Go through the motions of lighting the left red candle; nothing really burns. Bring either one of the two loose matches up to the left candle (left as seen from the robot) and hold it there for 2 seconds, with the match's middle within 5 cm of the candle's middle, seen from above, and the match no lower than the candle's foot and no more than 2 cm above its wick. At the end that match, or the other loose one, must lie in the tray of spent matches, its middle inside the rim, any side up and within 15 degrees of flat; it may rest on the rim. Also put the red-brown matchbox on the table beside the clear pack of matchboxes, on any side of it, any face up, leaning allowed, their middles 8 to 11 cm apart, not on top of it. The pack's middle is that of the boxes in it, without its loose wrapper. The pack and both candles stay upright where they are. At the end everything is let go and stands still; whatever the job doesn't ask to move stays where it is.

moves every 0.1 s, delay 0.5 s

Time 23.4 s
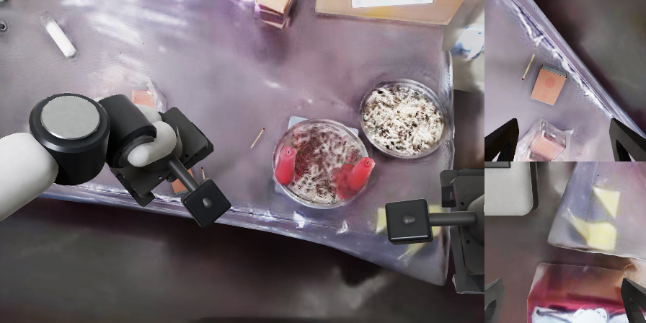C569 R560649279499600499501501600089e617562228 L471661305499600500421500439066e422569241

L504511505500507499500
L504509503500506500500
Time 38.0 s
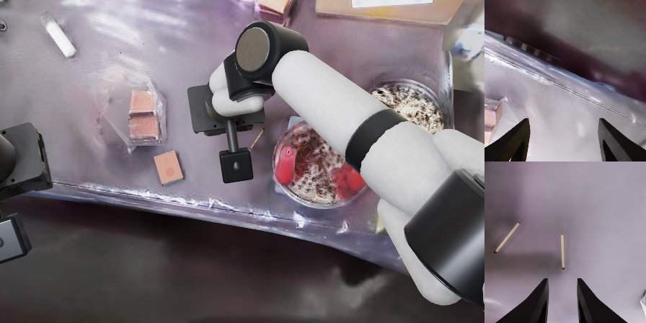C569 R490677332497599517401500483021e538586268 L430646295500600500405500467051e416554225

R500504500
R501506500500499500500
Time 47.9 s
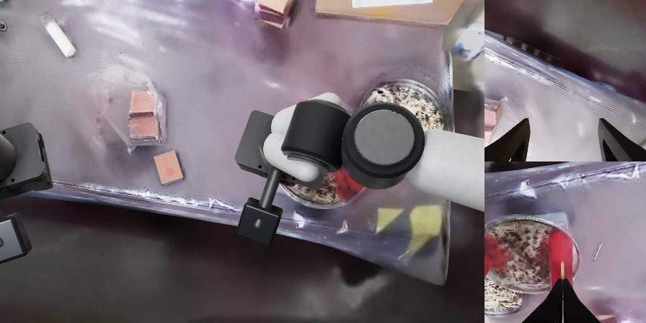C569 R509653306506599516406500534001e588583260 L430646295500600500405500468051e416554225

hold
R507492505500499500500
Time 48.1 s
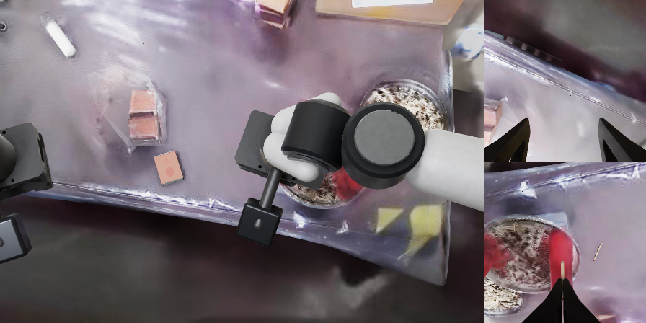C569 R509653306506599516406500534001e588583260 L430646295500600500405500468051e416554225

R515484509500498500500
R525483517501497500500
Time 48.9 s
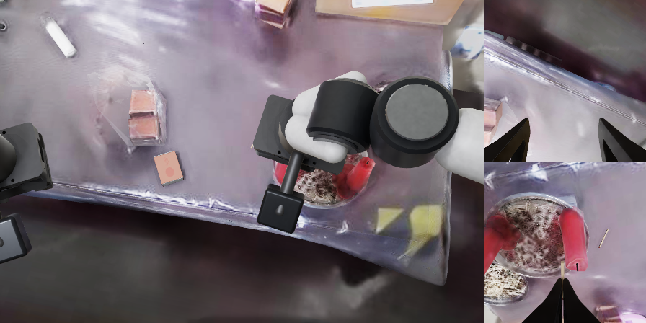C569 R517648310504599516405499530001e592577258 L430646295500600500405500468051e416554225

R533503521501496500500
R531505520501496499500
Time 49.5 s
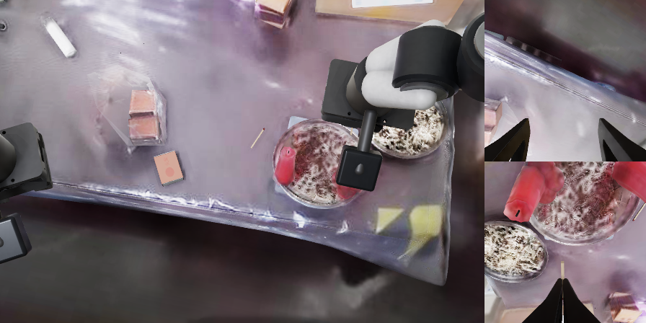C569 R536647322502599517402499520001e597572255 L430646295500600500405500468051e416554225

R518528511499496500500
R515531509499497500500
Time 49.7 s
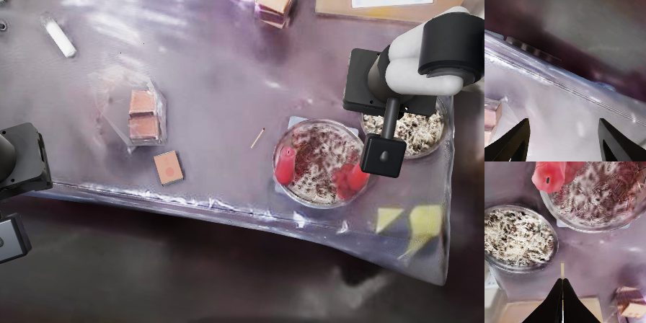C569 R543647327503598518402499517001e597572255 L430646295500600500405500468051e416554225

R513534507
R509535506499498500500
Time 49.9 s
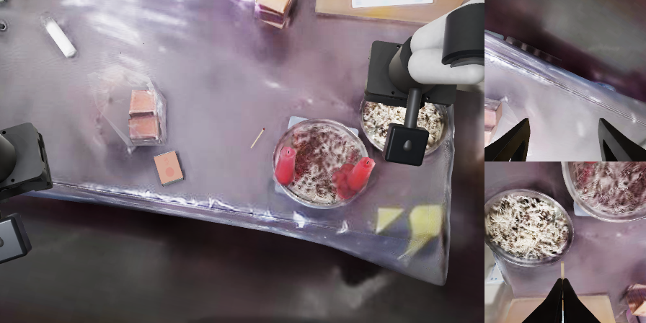C569 R549651330502598518401500515001e596574256 L430646295500600500405500468051e416554225

R506533503
R502522500
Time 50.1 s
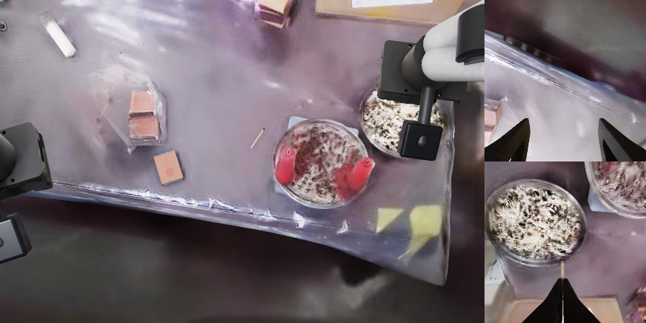C569 R553656333502598518401500513001e595577257 L430646295500600500405500468051e416554225

R501518500
R502517502
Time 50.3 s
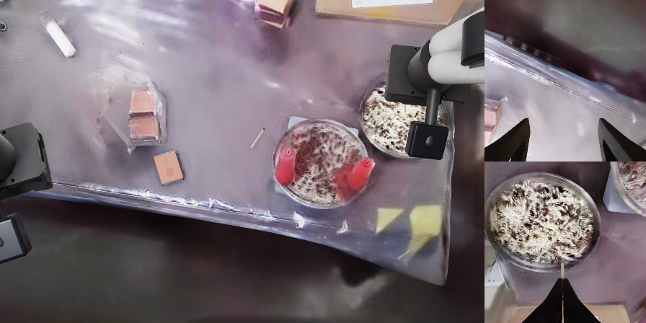C569 R557662335502598518401500512001e593580258 L430646295500600500405500468051e416554225

R503519501
R501517499499498500500
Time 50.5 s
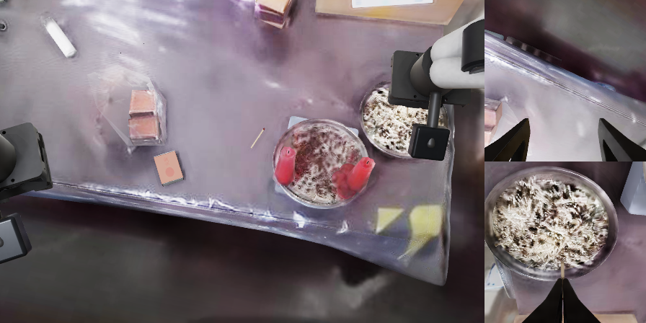C569 R559668337502598518401500511001e591583259 L430646295500600500405500468051e416554225

R501513499
R500510499
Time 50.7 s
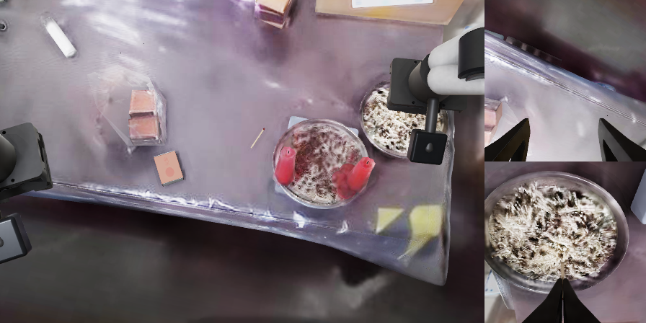C569 R559671337501598518401500511001e590585260 L430646295500600500405500468051e416554225

R500510499
R500509499
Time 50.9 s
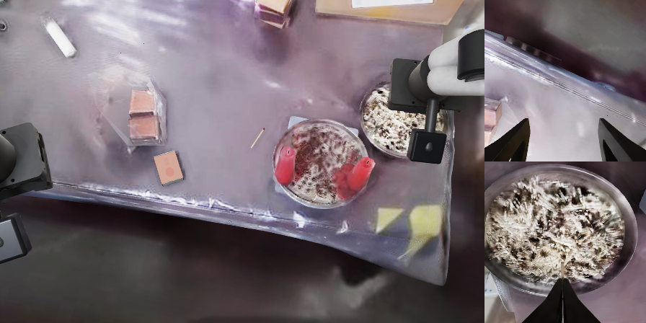C569 R561674338502598518401500511001e589587260 L430646295500600500405500468051e416554225

R500508499
R500508498
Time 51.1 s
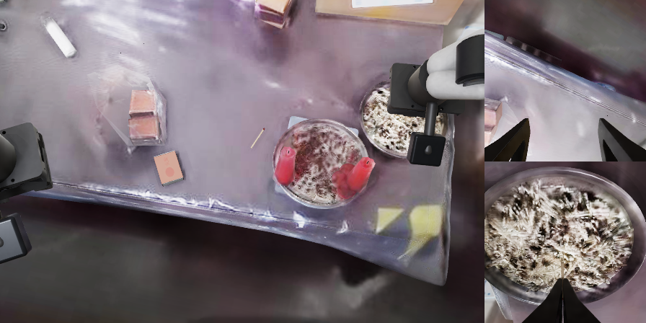C569 R561676338501598518400500510001e588588261 L430646295500600500405500468051e416554225

R500508498
R500507498
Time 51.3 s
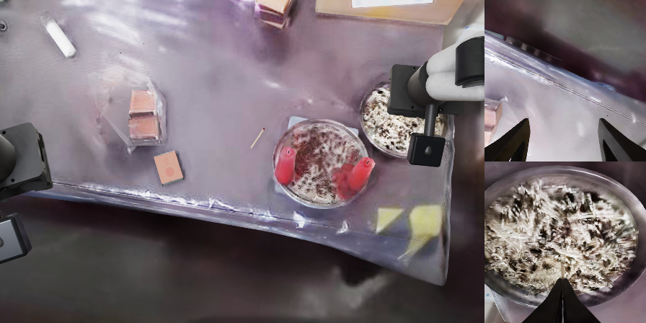C569 R561677338501598518400500510001e587589261 L430646295500600500405500468051e416554225

R500505498
R499503498
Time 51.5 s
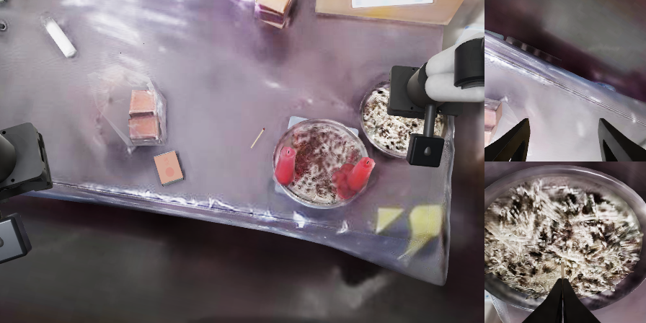C569 R562678339501598518400500510001e586589261 L430646295500600500405500468051e416554225

R499503498
R499503498
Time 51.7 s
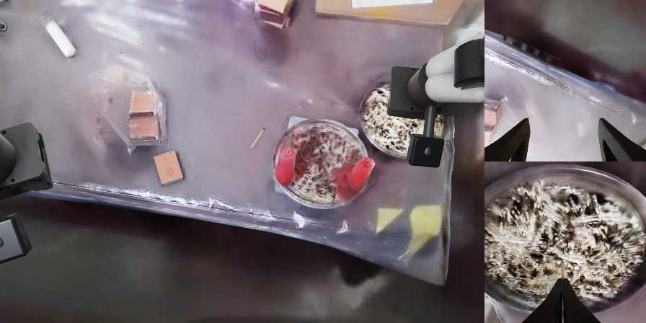C569 R562679339501598518400500510001e586590261 L430646295500600500405500468051e416554225

R500503498
R500502499
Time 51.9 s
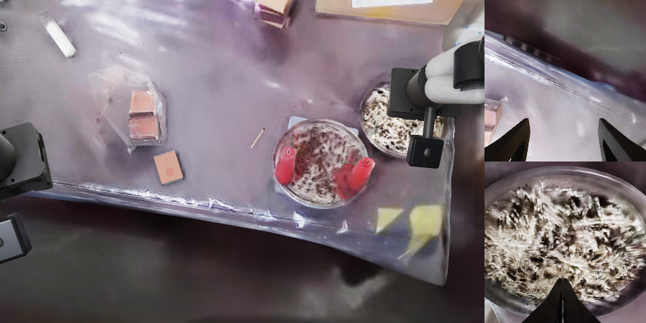C569 R562680339501598518400500510001e585590261 L430646295500600500405500468051e416554225

hold
hold
hold
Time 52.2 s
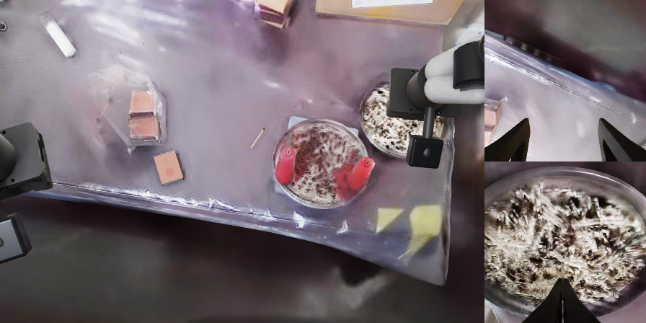C569 R562680339501598518400500509001e585590261 L430646295500600500405500468051e416554225

R500500500500500500525
R500500500500500500525
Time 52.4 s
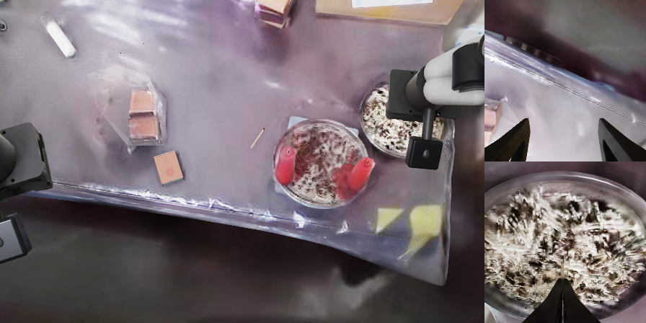C569 R562680338501598517400500509001e585591261 L430646295500600500405500468051e416554225

R500500500500500500518
hold
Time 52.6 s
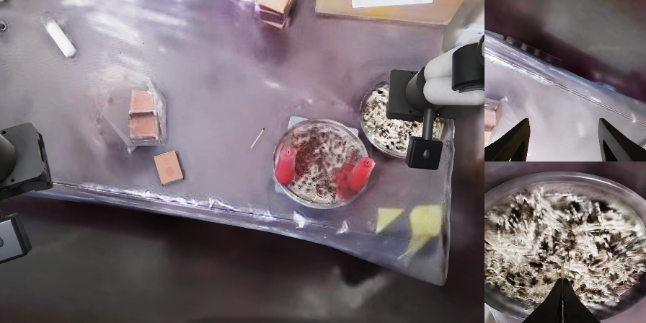C569 R562680338501598517400500509001e585591261 L430646295500600500405500468051e416554225

hold
hold
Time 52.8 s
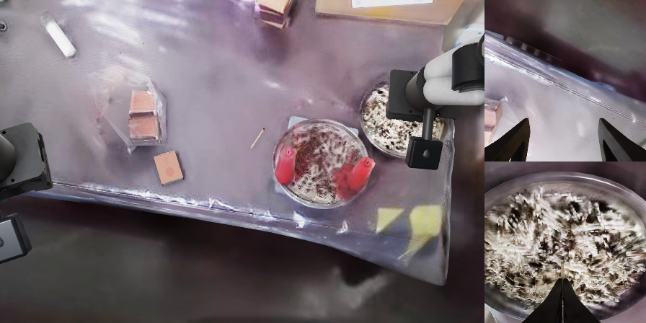C569 R562680338501598517400500509004e585591261 L430646295500600500405500468051e416554225

hold
R500490500
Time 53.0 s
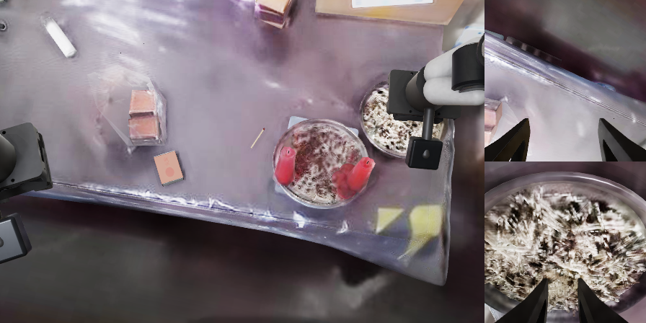C569 R562680338501598517400500509024e585591261 L430646295500600500405500468051e416554225

R500480500
R502468500
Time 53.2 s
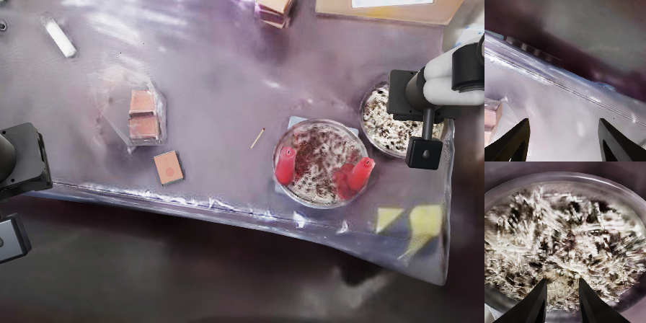C569 R562680338501598517400500509024e585591261 L430646295500600500405500468051e416554225

R505457503
R505454504
R505456503
R505474501
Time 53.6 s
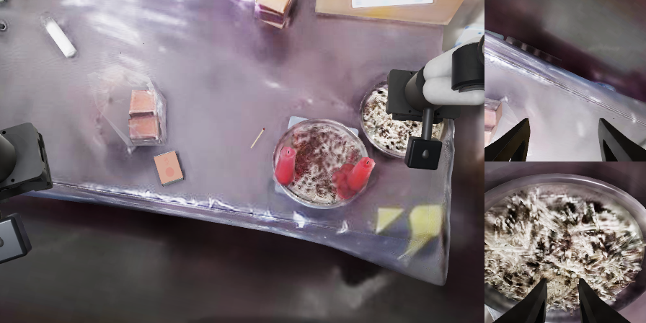C569 R560678337500599516400498509024e586589261 L430646295500600500405500468051e416554225

R504490501
R503499499
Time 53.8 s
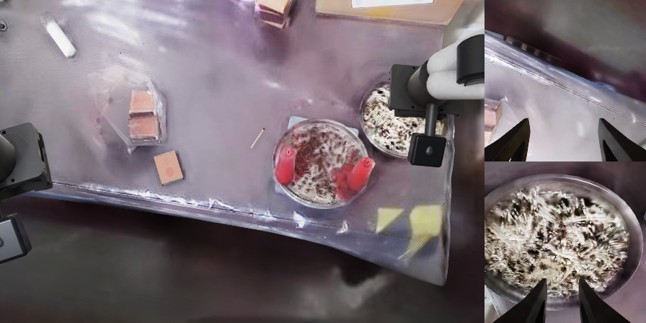C569 R560671337500599516400498509024e589586260 L430646295500600500405500468051e416554225

R502501498
R502500498
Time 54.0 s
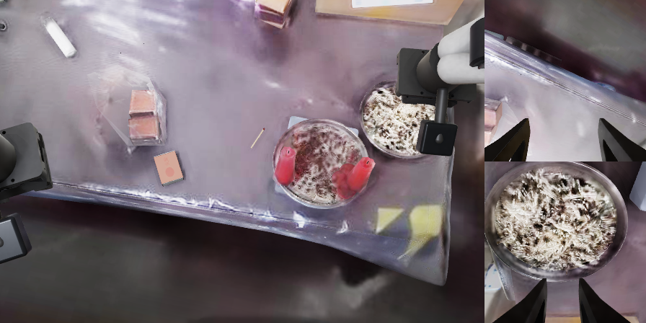C569 R561662338500599517400498509024e591581260 L430646295500600500405500468051e416554225

R502500498
hold
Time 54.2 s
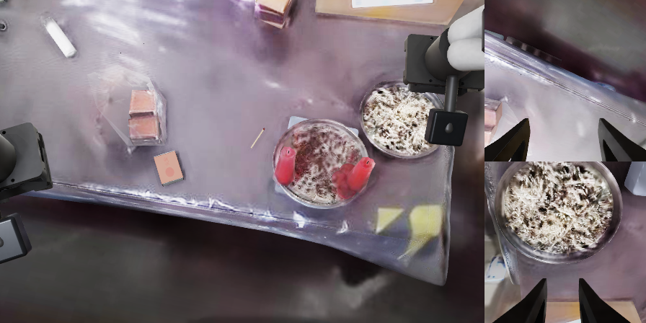C569 R561659339501598518400499509024e592579260 L430646295500600500405500468051e416554225

hold
hold
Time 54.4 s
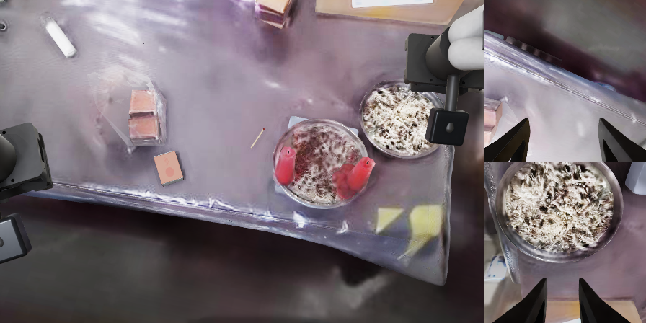C569 R561659339501598518400499509024e592579260 L430646295500600500405500468051e416554225

hold
hold
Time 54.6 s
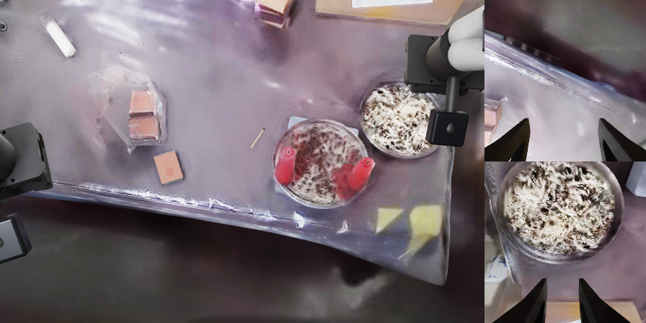C569 R561659338501598517400500509024e592579259 L430646295500600500405500468051e416554225

hold
hold
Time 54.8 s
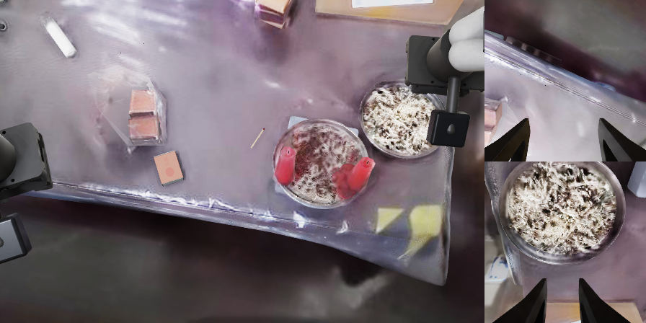C569 R562659338501598517400500509024e592579259 L430646295500600500405500468051e416554225

hold
hold
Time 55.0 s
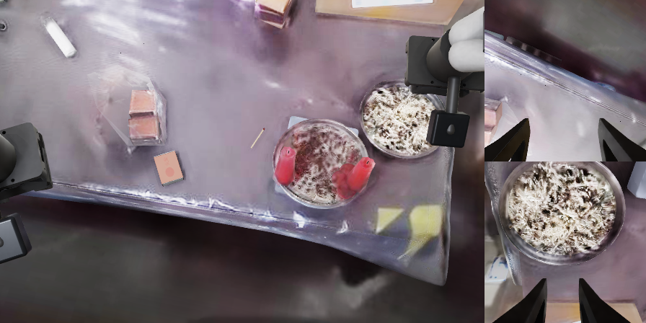C569 R562659338501599517400500509024e592579259 L430646295500600500405500468051e416554225

hold
hold
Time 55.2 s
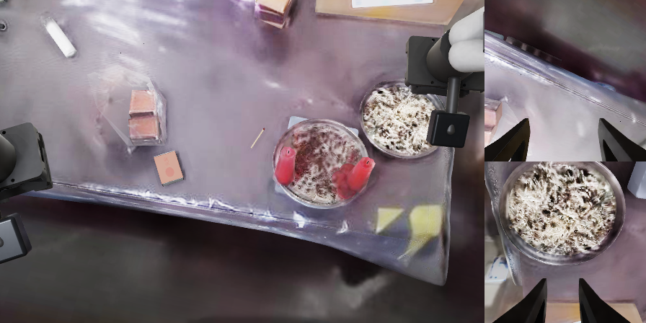C569 R562659338501599517400500509024e592579259 L430646295500600500405500468051e416554225

hold
hold
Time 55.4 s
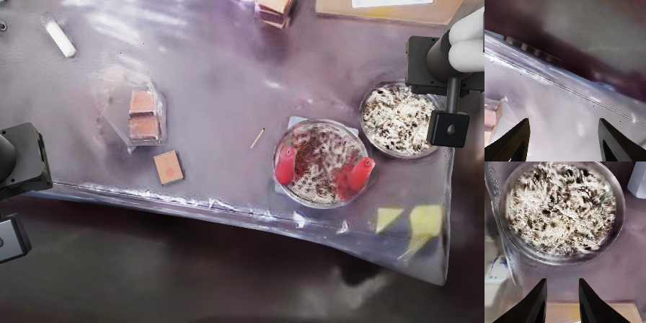C569 R562659338501599517400500509024e592579259 L430646295500600500405500468051e416554225

hold
hold
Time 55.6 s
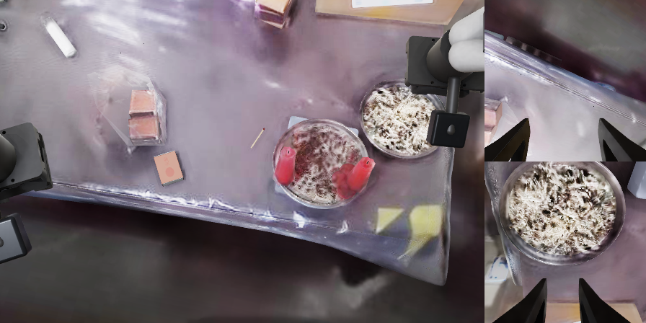C569 R562659338501599517400500509024e592579259 L430646295500600500405500468051e416554225

hold
hold
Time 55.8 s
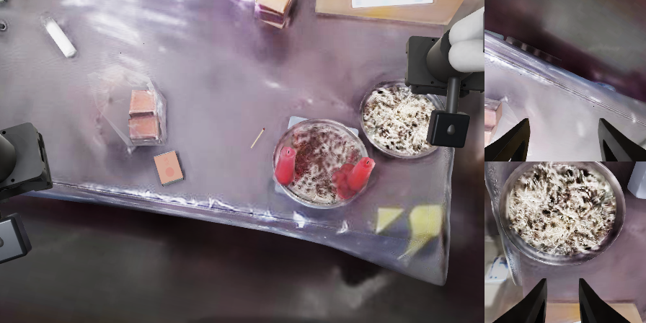C569 R562659338501599517400500509024e592579259 L430646295500600500405500468051e416554225

done
